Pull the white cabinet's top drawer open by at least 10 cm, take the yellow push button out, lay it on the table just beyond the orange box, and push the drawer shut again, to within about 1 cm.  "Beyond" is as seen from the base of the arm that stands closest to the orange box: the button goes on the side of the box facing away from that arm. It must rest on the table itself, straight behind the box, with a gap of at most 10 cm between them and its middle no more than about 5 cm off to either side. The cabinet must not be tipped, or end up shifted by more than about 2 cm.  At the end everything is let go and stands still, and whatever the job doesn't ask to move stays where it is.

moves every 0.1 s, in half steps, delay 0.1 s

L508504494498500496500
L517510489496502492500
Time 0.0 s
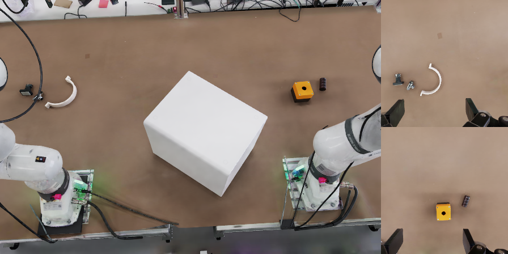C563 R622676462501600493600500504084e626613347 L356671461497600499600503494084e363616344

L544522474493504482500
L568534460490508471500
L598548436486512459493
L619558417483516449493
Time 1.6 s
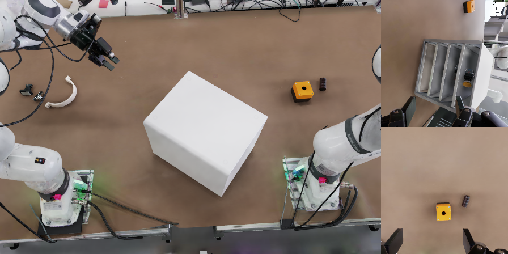C563 R622676462501600493600500504084e626613347 L428708416576548456548413489057e366617346

L641568414480518435492
L639566418480516437500
L622558431481514443494
L606548442483512451500
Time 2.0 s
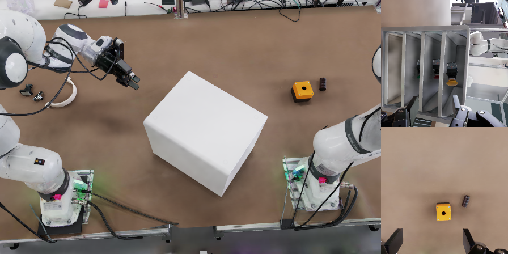C563 R622676462501600493600500504084e626613347 L446718404581521446523403495049e371622357

L574530462488508463500
L553514481494504472500
L530498500497502482500
L516488507501500488500
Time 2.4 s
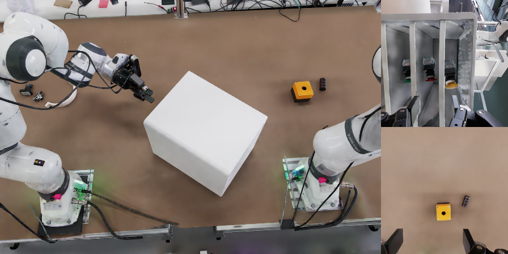C563 R622676462501600493600500504084e626613347 L458726396581504441506400502047e375630368

L510482509500498492500
L508482508502498492500
L506484506502498492500
L506486504502498494500
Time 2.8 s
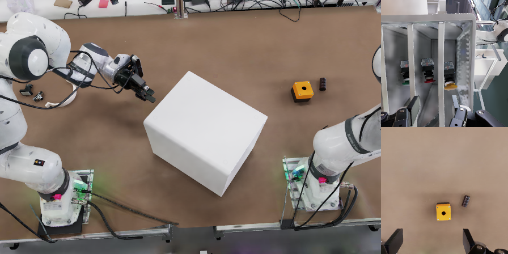C563 R622676462501600493600500504084e626613347 L458725396581502441504400502047e376631370

L506486504500498494500
L506486504500498494500
L506486504500498494500
L506486504500498494500
L506486504500498494500
L504490504
L502492502
L500496502
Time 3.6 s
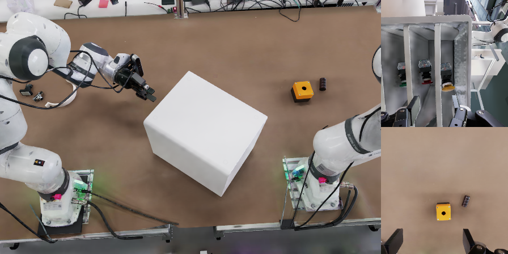C563 R622676462501600493600500504084e626613347 L459724397581500442502400502047e376631370

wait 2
R492502498500498500500 L506498496
R482502495500494500500 L513500491
R459506486500486502500 L533500476
R435508478502480502500 L550504461
R400512464504470502500 L567508446
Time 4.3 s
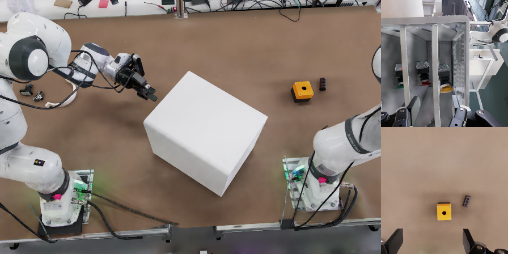C563 R620677462501600493600500507084e625613347 L461723396581499442500400502047e376631369

R377512453504462504500 L576514436502502502500
R355512442506456506500 L570512438
R348512433506452508500 L561510443
R344512431507450510500 L540508460504498504500
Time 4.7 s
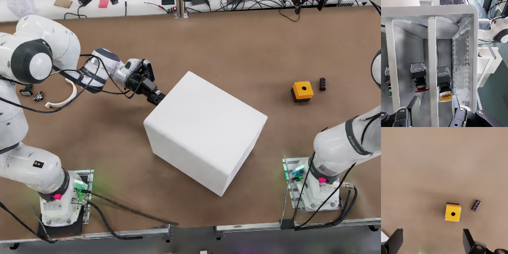C563 R602680458502600493597500525084e623613345 L472723389580497440499400503047e380631368

R344514429507450510500 L526508471504498504500
R346516429505450510495 L509506482504496506500
R346516431505450510495 L501506488504496506500
R346516433505450510495 L499504490504496504460
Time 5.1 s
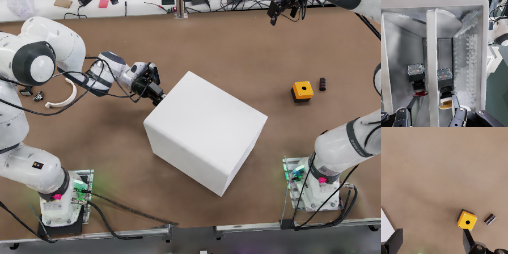C563 R578683449501600495587501549081e622612341 L477724385580497440499400503047e382631368

R345516435503450510500 L499504490504498504460
R345516435503450510500 L499502490504498504460
R345516439503450510500 L499502490504498504469
R343518443501450510500 L499502490504498504484
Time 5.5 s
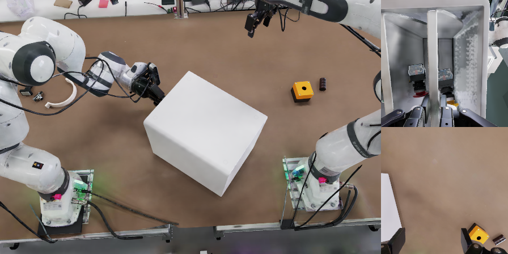C563 R555685440500600498572502569079e619613340 L477724385580498440499400503015e382631368

R339522447501450510500 L499502490504498504486
R337522450499448510500 L492502494504498504486
R332520454499448510500 L486502497504498504486
R328516456497448510500 L467502510
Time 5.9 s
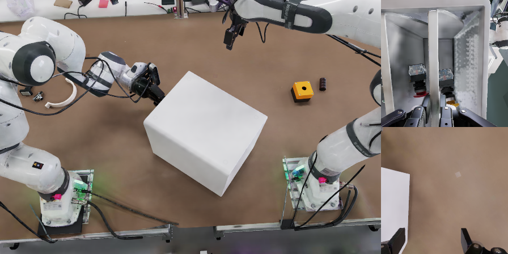C563 R533689430498600500552501585079e616613342 L477724385580498440499400503014e382631368

R326514458500450508500 L451502523
R326514458500450508495 L423502544
R328514460502450508495 L402502558
R330514464502448506494 L390502568
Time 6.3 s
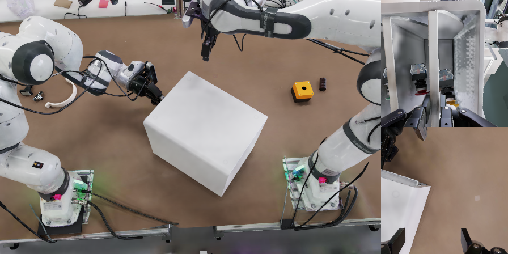C563 R506693420494600498526504597074e607616350 L471724390581498441500400503014e379631369

R332516466504448504500 L388502570
R330516468504448504500 L390502568
R328516468504448504500 L394502566
R332514468504450504500 L396502562498506502490
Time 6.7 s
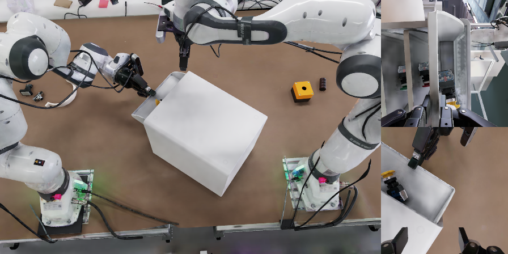C563 R486696413492600498504503600073e597621357 L458724400582500443501400501014e375632371

R338514469504452504500 L398502562498506502490
R361510474502458502500 L407502555498506502490
R381506479502464502500 L417502549498506502490
R412500489502474500500 L436502534498506502490
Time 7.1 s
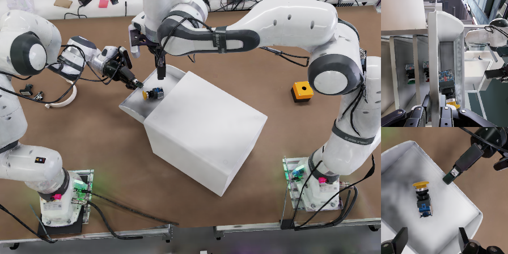C563 R465699406490599497481501598073e584630364 L445725409583500443501400501014e370635375

R438496496502480500500 L451502523498508502490
R464492504500488500500 L469502512498508502490
R480488507500492500500 L480502503498508502490
R490488507 L486502499498508502490
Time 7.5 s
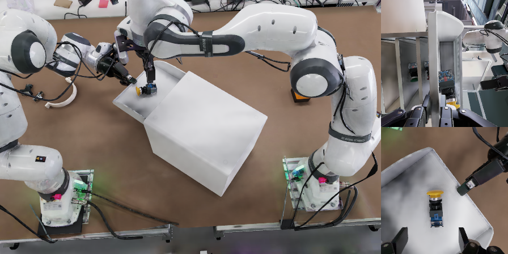C563 R456701404490599496472501596073e576637366 L439725413582500443501400501014e368637377

R494488506 L488502497498506502490
R496490502 L488502497498506502490
R496492502 L488502497498506502490
R496492502 L488502497498506502490
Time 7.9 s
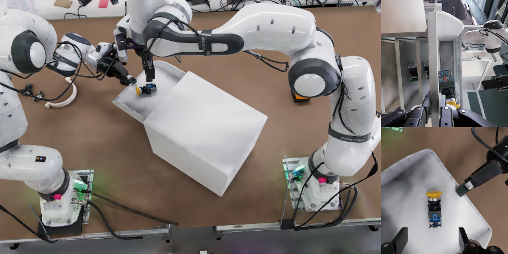C563 R455700405489599496472501596073e575638367 L439725413582500443500400501014e368637377

R496492502 L488502497498506502490
R496492502 L488502497498506502490
R496492502 L488502497
R496492502 L490502495
R496494502 L492502496
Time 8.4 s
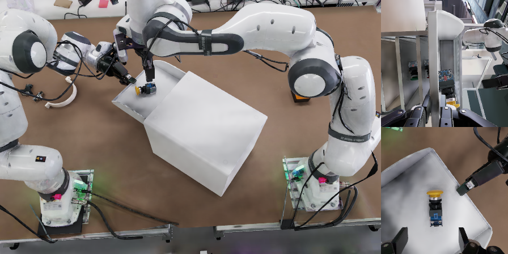C563 R455700405490599496471501596073e575638367 L438725414581500442501400501014e368638378

R496496502 L492502494
L494502494
L494502494
L494502494
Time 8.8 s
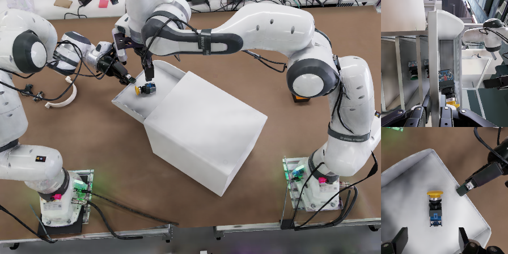C563 R455699405490599496470501595073e575639367 L438725414581500442501400501014e368638378

L494502494
L494502494
R498510498502500500495 L494502494
R496520496500498500495 L494502494
R490548491500494500489 L494502494
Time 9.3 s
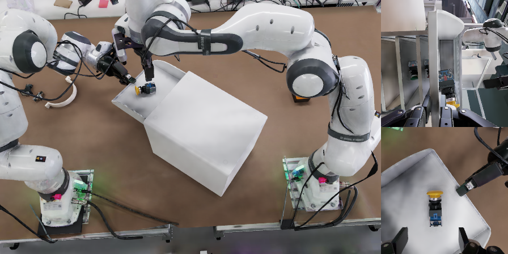C563 R455699405490599497470500595070e574639367 L438725414581500442501400501014e368638378

R485574489500490500493 L494502494
R486566491502492502494 L494502494
R488570493 L494502494
R492564494 L494502494
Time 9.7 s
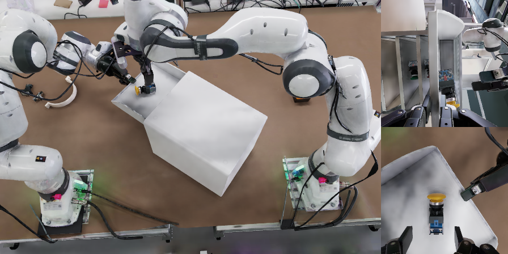C563 R453707404491600495466501594061e573641368 L438725414581500442501400501014e368638378

R496558496 L494502494
R498552496 L494502494
R500546500 L494502494
R502534502 L494502494
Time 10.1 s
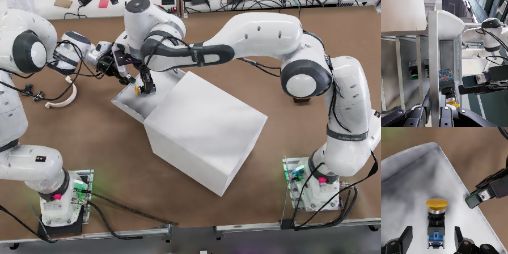C563 R451715403491600495465501594061e572643369 L438725414581500442501400501014e368638378

R502528504 L496502492
R504524504 L496502492
R504524504 L496502492
R504526504 L496502492
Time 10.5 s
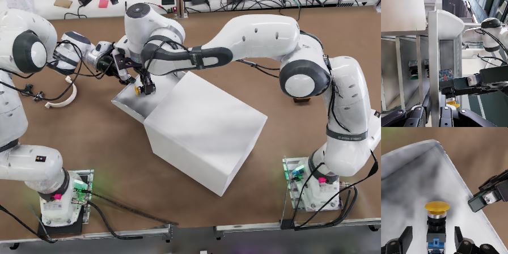C563 R451719402491599495464501593061e571643369 L438725414581500441501400501014e368638378

R504528506 L496502492
R504526506 L496502492
R506520506502504502460 L496502492
R506514506502504502460 L496502492
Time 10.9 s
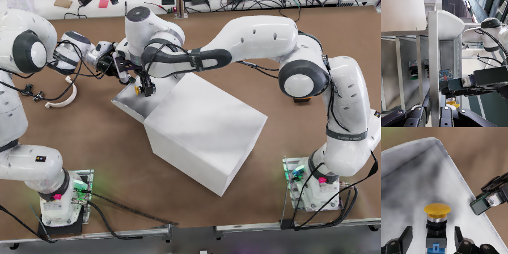C563 R450722402491599495464501593061e571644370 L438725414581500441501400502014e368638378

R506508506502504502460 L496502492
R506506508502504502460 L496502492
R506506506502504502469 L496502492
R506506506502504502471 L496502492
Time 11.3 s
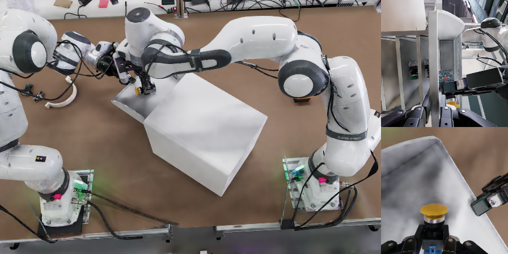C563 R450722402491599495464501593029e571644370 L438725414581500441501400502014e368638378

R506506506502504502471 L496502492
R506506506502504502471 L496502492
R506506506 L496502492
R506506506 L496502492
R508506506 L496502492
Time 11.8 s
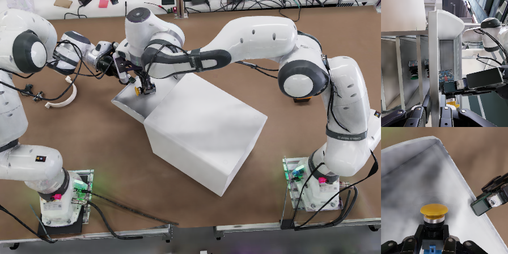C563 R450722402491599495464501593029e571644370 L437725414581500442501400502014e368638378

R510506505 L499502490
R510506503 L501502490
R512506503 L501502488
R512506503 L501502488
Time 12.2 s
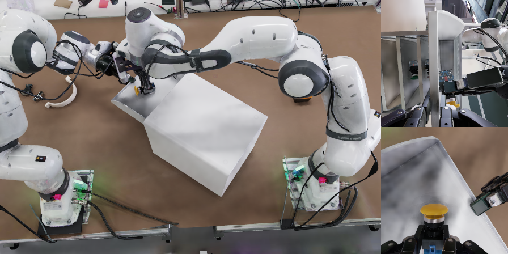C563 R450722403490599496465500594029e571644370 L437725414581500442501400502014e368638378

R512506503 L501502488
R512506503 L501502488
R512506503 L501502488
R512506503 L501502488
R512506503 L501502488
R512496503 L501502488
R512484503 L501502488
R512452503502506500490 L501502488
R512418503502510498490 L501502488
R523372509500520498490 L501502488
R537338514500526498490 L501502488
R570338534498532498490 L507502484
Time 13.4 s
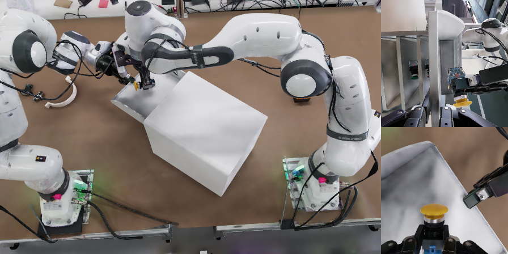C563 R451714405490599498470499595029e573642369 L437725414581500442501400502014e368638378

R601356550496536498490 L513502481
R634402568494536500490 L530500468
R656444577492534500490 L549500455
R672480576492532498490 L576500434
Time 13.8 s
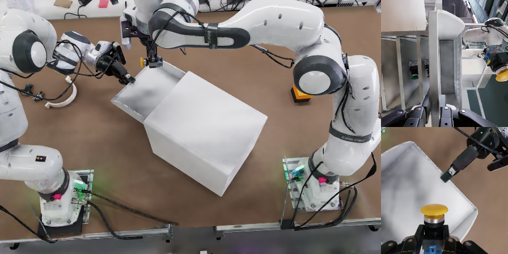C563 R462694416489599502485497599029e580634367 L438725414581500441501400502014e368638378

R676498572492530500490 L597500417
R677510562494528500490 L613500408
R677514554496528502490 L618500403502494502490
R680520544496528504490 L618500405504494502490
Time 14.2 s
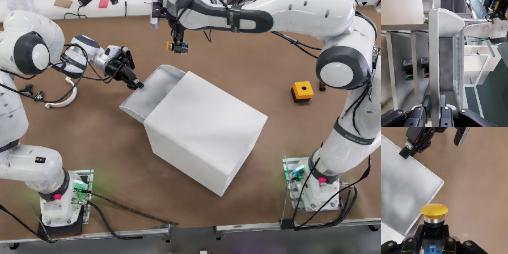C563 R489695433491600502503498600029e595624364 L450724404579498438500400503014e372636376

R678526536496528504490 L616500407504492502490
R681534526496526504490 L605500414504492502490
R679540520496526506490 L597500419504492504490
R676546512498526506490 L580500433504492504490
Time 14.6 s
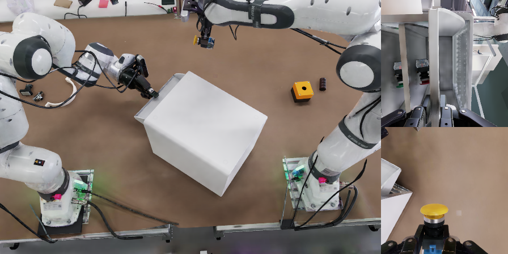C563 R512700442492600503516498599029e605619359 L464724395578498438500400504014e377634372

R674550508498526506490 L565500442504490504490
R670552506498526506490 L553500451504490502490
R668552506498526508490 L545500457504490502490
R664552507498528508490 L538500462504490502490
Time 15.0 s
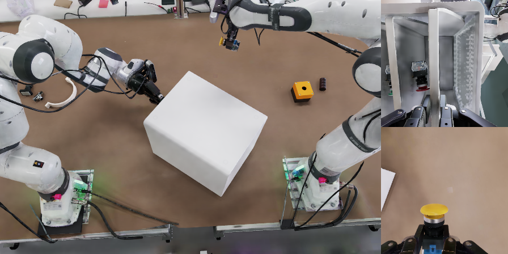C563 R538710448494600504529498596029e613615352 L472724388578498438500400503014e380633370

R664550509499528510490 L534500466504490502490
R660550511499528510490 L530502468504490502490
R658548513499526510490 L528502470504490502490
R656548513500526508490 L522502473504490502490
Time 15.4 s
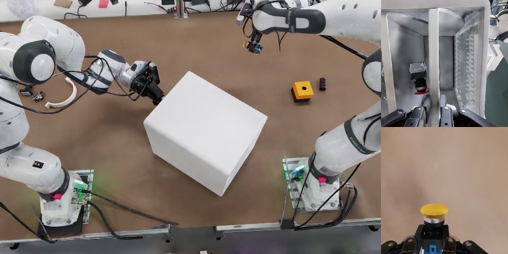C563 R564720453494600505543498590029e618614349 L476724386578498438500400503014e381632369

R653548517500528508490 L517502477504490502490
R651548519502528508490 L513502479504490502528
R651548521502528508490 L513502481504490502528
R651552525502526508490 L511502481504492502528
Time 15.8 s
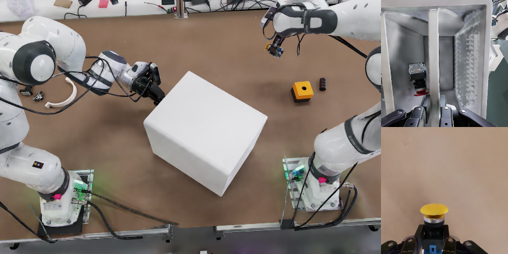C563 R590730458495600506555498583029e621614349 L477724385579498438500400503018e382632368

R651556529500526508490 L509502488504492502519
R646566535500528508490 L504502502504490502507
R640578538500528508490 L497500512504490504500
R618602537500524508490 L478500527504490504500
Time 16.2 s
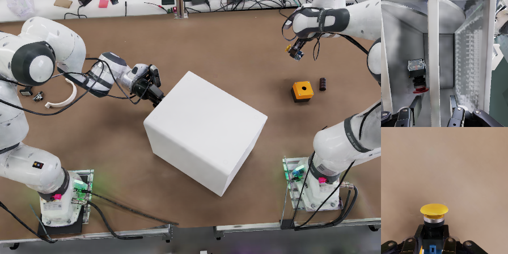C563 R616738461496600507566498575029e624614353 L477724383578498438500400503042e382631368

R596624536500520508490 L458500542504490502500
R557628527500512506490 L433502556504492502519
R529624524500508506490 L414500565502494502519
R505604520500504506490 L414498565502496502536
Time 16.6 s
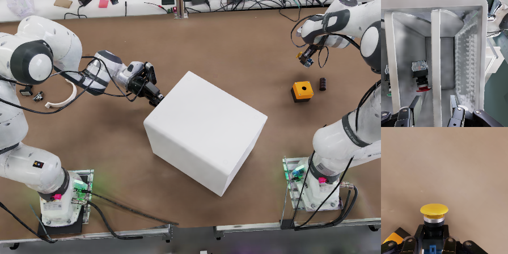C563 R631755464495600507573498569029e626618365 L471725388580499440501400503048e380631368

R495584520502502506490 L422498564502498500524
R493560520502502506490 L447500547502498502523
R491544520502502506490 L466504536502500502513
R493532520502502506490 L487508521500500502505
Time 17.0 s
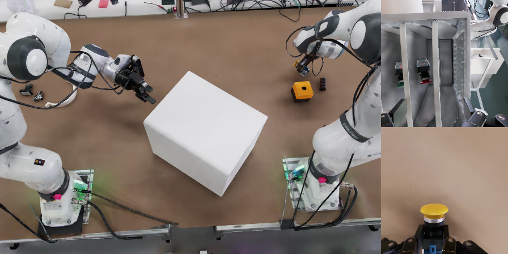C563 R632769464496600506573499568029e626623375 L459724396581500441501400502081e375631369

R493528520504502506490 L497508512
R495522520504502506490 L502508508
R495520518502502506490 L502508508
R495518516502502506490 L502508508
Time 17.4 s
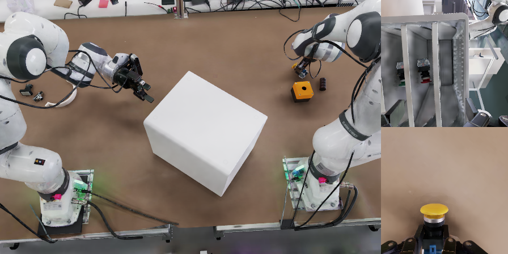C563 R632774464495600507573499568029e626626379 L458723397581500441501400501084e374631370

R495516518502502506490 L502510508
R493514518502502506490 L502508508
R493514518502502506490 L502508508
R493508518502502504490 L502506506
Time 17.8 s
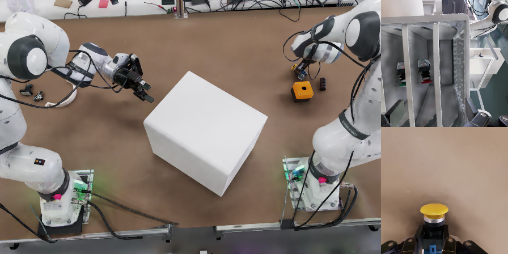C563 R632776464495600506573499568029e626627381 L458724397581500441501400501084e375632370

R493504518504502504490 L500504506
R493504518504502504490 L500502504
R493504516504502504490 L500502504
R493504516 L500502504
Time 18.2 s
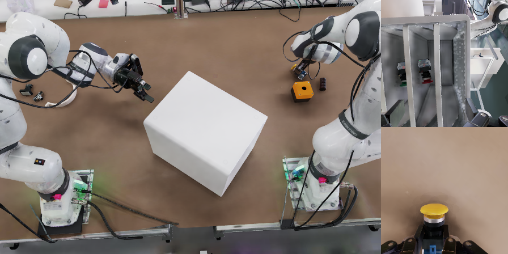C563 R632777464495600507573499568029e626627381 L458724397581500441501400501084e375632370

R493504514 L500502504
R493504514 L500502504
R493504514 L500502504
R493504514 L500502504
R493504514
